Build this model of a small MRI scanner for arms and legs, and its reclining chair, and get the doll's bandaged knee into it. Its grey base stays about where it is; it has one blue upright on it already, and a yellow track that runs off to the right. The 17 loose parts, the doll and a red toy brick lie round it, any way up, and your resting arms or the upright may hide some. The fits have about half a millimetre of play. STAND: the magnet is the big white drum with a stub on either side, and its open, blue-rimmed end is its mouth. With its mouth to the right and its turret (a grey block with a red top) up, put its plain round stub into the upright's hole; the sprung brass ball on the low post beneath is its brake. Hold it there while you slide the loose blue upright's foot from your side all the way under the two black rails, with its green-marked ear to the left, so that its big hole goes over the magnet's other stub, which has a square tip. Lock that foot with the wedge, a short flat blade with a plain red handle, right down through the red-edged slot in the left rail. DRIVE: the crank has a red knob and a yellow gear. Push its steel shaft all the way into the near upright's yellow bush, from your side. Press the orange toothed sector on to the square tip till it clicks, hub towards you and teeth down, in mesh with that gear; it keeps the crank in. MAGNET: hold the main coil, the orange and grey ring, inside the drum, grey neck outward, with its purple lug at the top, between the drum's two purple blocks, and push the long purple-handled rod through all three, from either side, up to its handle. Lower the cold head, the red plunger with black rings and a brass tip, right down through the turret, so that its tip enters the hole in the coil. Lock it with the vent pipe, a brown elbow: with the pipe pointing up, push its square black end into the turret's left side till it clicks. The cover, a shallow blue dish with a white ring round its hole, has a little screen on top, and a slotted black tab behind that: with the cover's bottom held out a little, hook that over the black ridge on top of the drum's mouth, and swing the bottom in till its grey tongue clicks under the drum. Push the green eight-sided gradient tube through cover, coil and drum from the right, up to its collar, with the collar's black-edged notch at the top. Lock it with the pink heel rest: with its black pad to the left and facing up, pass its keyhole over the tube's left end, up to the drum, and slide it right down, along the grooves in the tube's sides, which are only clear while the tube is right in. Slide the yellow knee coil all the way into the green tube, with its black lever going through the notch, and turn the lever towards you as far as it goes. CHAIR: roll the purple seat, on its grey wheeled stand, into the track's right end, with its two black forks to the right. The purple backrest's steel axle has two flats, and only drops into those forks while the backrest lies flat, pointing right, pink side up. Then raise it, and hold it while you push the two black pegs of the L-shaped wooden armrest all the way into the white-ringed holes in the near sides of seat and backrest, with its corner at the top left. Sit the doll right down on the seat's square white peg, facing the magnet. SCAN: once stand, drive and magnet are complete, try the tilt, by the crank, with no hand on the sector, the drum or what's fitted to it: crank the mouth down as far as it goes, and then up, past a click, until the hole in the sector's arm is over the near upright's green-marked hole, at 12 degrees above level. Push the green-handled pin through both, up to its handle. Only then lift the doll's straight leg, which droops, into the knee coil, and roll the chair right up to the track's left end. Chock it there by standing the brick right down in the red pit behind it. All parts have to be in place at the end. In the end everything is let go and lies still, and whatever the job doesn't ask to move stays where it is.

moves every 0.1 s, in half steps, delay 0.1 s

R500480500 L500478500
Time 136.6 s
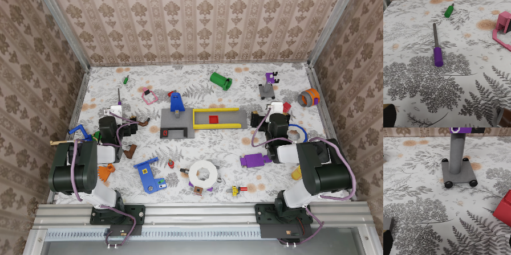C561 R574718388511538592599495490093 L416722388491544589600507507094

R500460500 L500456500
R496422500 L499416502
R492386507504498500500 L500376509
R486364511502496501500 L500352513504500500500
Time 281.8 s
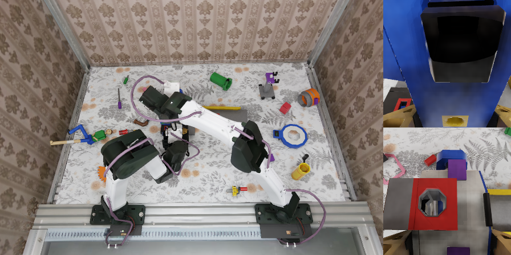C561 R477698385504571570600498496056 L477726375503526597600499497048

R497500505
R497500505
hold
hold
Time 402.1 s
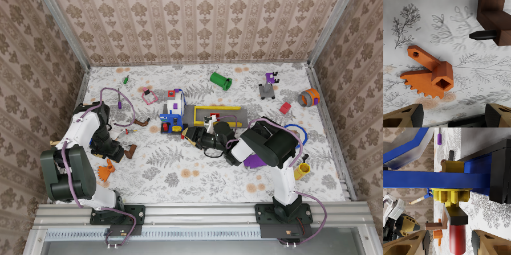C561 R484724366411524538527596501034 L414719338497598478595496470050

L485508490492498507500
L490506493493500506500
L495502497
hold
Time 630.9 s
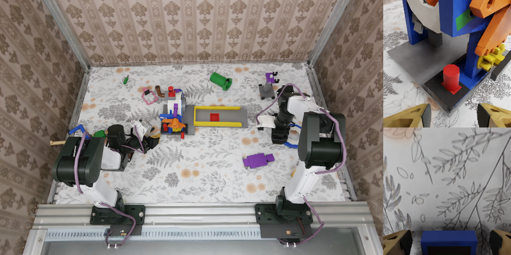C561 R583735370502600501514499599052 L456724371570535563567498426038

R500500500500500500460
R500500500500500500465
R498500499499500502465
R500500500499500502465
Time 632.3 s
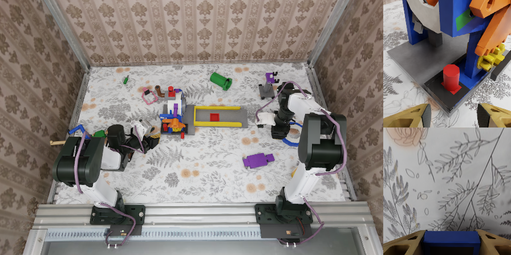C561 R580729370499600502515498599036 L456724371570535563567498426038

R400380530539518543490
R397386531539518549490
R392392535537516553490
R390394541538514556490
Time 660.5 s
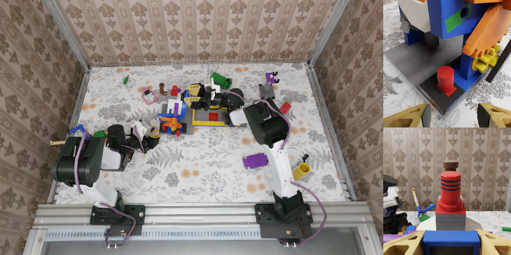C561 R486692393403477504505499600036 L456724371570535563567498426038

R461494495498502490490
R462494495498502490490
R463494494498502490490
R463494494498502490490
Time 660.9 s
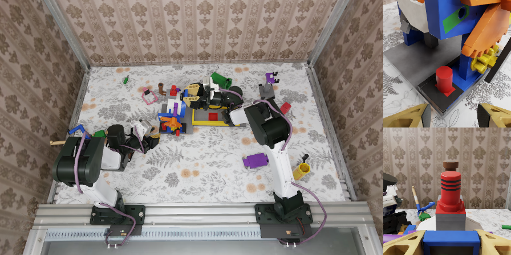C561 R485692394402479504505499600036 L456724371570535563567498426038

R463494494498502490490
R463494494498502490490
R463494494498502490490
R463494494498502490490
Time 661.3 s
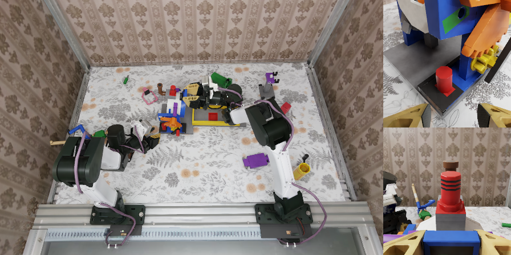C561 R485691394402482504504499600036 L456724371570535563567498426038

R463494494498502490490
R465494494498502490490
R465494494497502492490
R465494494497502492490
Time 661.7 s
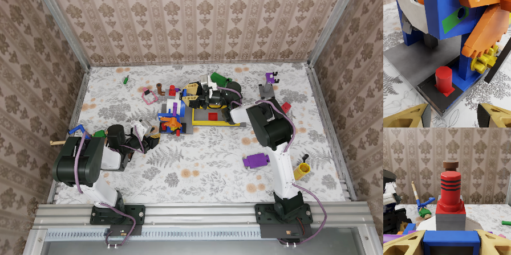C561 R484691394401485504504499600036 L456724371570535563567498426038

R465494494497502492490
R465494494498502490490
R465494494498502490490
R463494494498502490490
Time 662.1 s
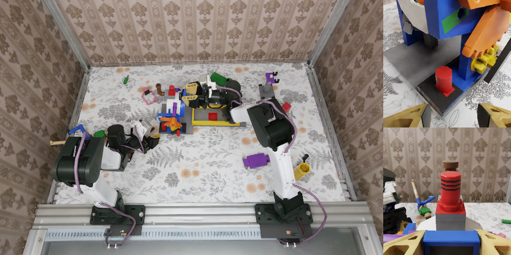C561 R484691394401486504504499600036 L456724371570535563567498426038

R465494494498502490490
R465494494498502490490
R465494494498502490490
R466494493497500492490
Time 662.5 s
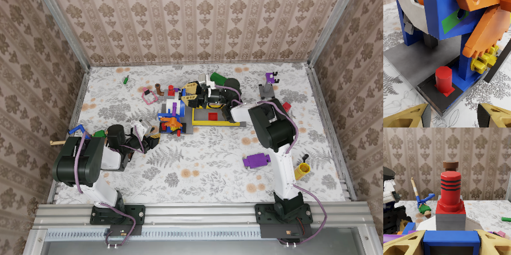C561 R484691394401489504505499600036 L456724371570535563567498426038

R466494493497500492490
R466494493498500490490
R463494494498500490490
R463494494498500490490
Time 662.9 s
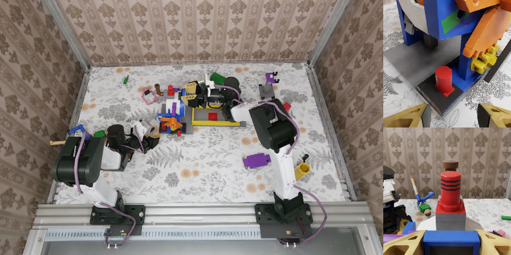C561 R483691394401491505505499600036 L456724371570535563567498426038

R466494493498500490490
R465494494498502490490
R463494494498502490490
R463494494498502490490
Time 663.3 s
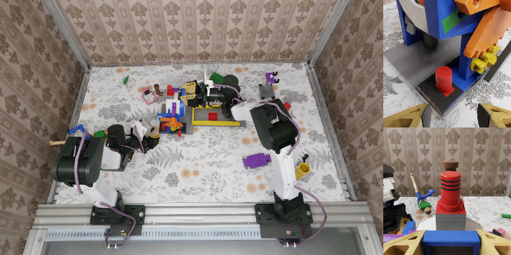C561 R483690394400493504504499600036 L456724371570535563567498426038

R466494493497502492490
R466494493498502495490
R466494493
R468494494
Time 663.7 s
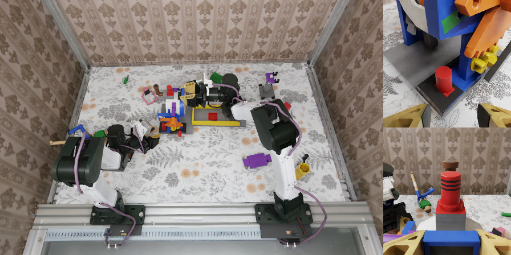C561 R483690394400495504504499600036 L456724371570535563567498426038

R468494494
R468494494
R468494494
R466494493
R466494493
R468494494
R468494494
R468494494
R468494494
R466494493498502495522
R468494494498502495522
R468494494498502495519
R483480499
R488480497
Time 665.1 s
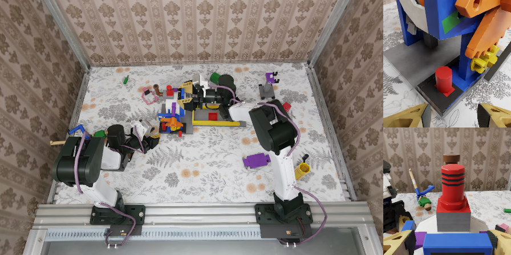C561 R480692393400497506506501600056 L456724371570535563567498426038

R492478494
R510480494
R525480494
R536480495
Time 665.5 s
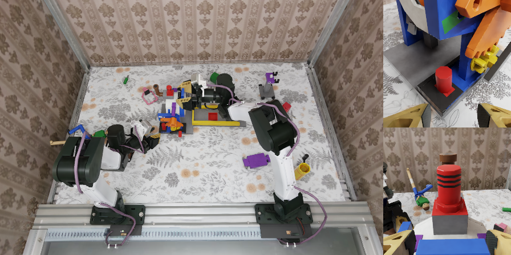C561 R479692394400498507507501600056 L456724371570535563567498426038

R535482497
R542482496
R544482492
R548482492
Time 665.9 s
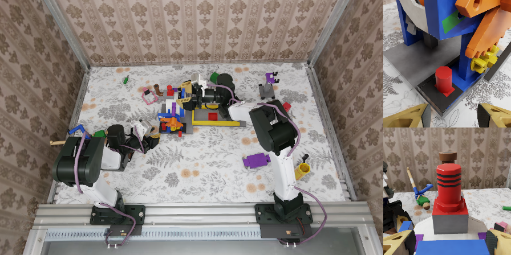C561 R479693394400499507507502600056 L456724371570535563567498426038

R550478493505496504500
R549474495506496505500
R551470495508498506500
R546466495508498506500
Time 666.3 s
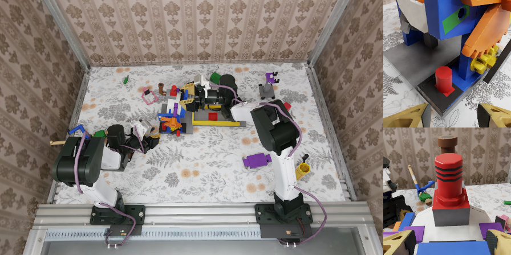C561 R482695393400500506506504600056 L456724371570535563567498426038

R542462496510498507500
R535460497513498506500
R533458496513498506500
R532458498513498506500
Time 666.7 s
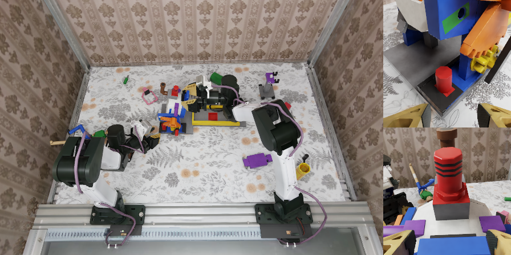C561 R484696393400501506506506600056 L456724371570535563567498426038

R532458498513498506500
R527460499513500506500
R516468499513500506500
R505480498508500506500
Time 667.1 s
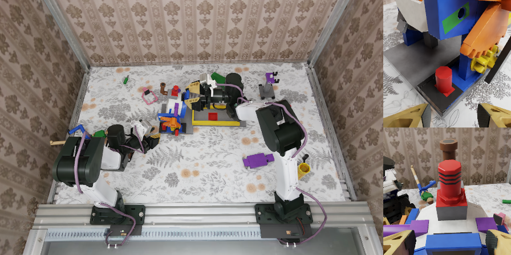C561 R487692393400500506506503600056 L456724371570535563567498426038

R500492500505500504500
hold
hold
R499506502
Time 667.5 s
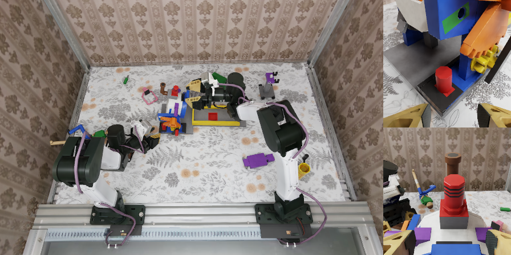C561 R488689392400497505505500600056 L456724371570535563567498426038

R499508502
R499510502
R498508504
R499506502
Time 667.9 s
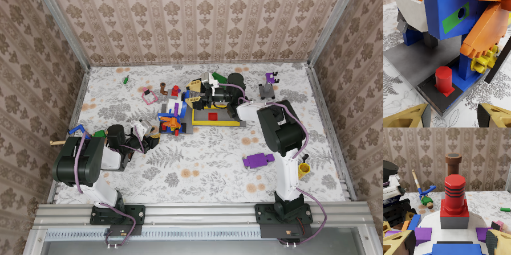C561 R488689392400497505505500600056 L456724371570535563567498426038

R499506502
R499506502
R517502501 L504486500
R533498500 L508472502
R550506511497506496506 L510456502499496502500
R559506519501510494506 L509442509499494502500
R562510527502516492516 L511442510498492504500
R562516532502520490513 L508452511494492504500
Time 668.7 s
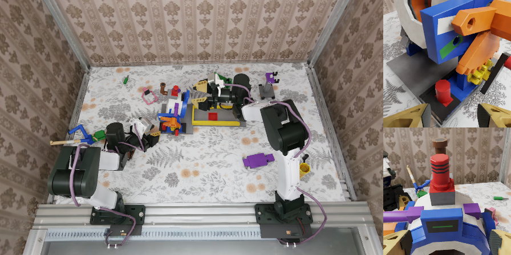C561 R495694395401499510510504599065 L457717371569533564568500426038

R559524535502520487506 L506464507489490504500
R561532540500522487513 L504466506489490504506
R563534545501526485513 L504464506492490503506
R565540549499530484506 L506460507494490504500
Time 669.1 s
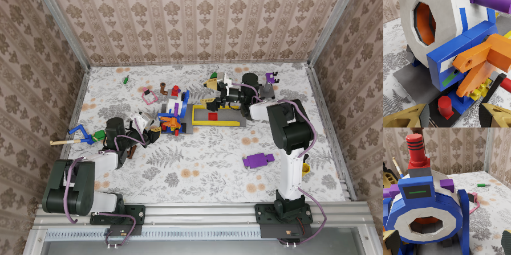C561 R505698401402504519519504598084 L458711372567535565569500428042

R548532538500524487500 L504468506495492502500
R548534538500524487500 L506462507495490502500
R551540542498524486500 L506458507496490503500
R564552548497528483500 L507446508498488504500
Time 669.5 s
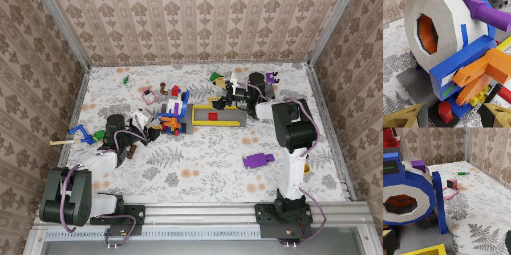C561 R514703407406510531532503595087 L459706372565538566571499430044

R552546540495524487500 L505452509499490502500
R553554543493524486500 L505452509498488504506
R555564544492524485500 L506450507496486503506
R564576552491528482500 L509438509498486504500
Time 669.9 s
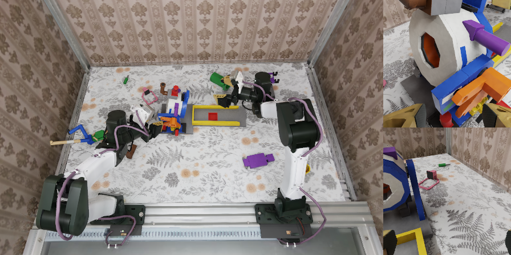C561 R521706412410514541542502591087 L460701373563539567573500432047

R552566545492524485500 L505444509501486503500
R553560547494524484500 L506442510501482503506
R556554551496524485500 L510440507498478504506
R563556559497526483500 L514426507500474504500
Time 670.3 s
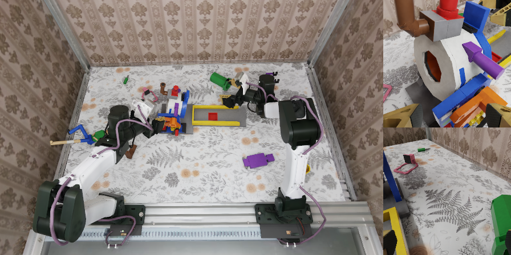C561 R529715417416521550552503585087 L463695374559541570576501435053

R570560562495528482500 L515422510505466504506
R571560560495528482500 L514434509505460504506
R547544545498520486500 L512458503505452503500
R528532529499512488500 L505470503509448500500
